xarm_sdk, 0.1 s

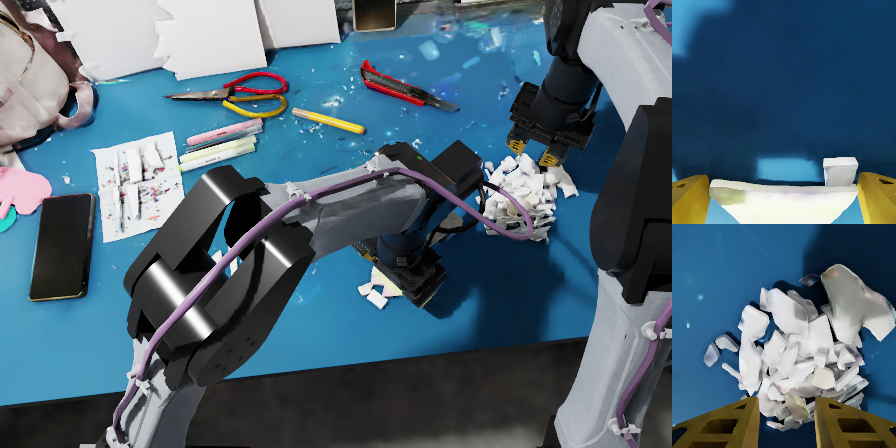R 425 -252 78, -1 0 -100, -50 -87 0, 23. L 269 -58 12, -1 1 -100, -71 -71 0, 70. Camera 0 -5 719, 44 4 -90, 2 -100 -3
right.set_servo_cartesian([425.0, -252.5, 78.0, 179.8, 0.3, -30.0])
right.set_gripper_position(212)
left.set_servo_cartesian([269.2, -58.4, 12.2, -180.0, 0.5, -45.0])
left.set_gripper_position(638)

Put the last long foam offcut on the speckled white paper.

right.set_servo_cartesian([424.9, -252.5, 78.1, 179.8, 0.2, -30.0])
right.set_gripper_position(214)
left.set_servo_cartesian([269.0, -57.2, 37.2, -179.7, 0.8, -45.0])
left.set_gripper_position(600)
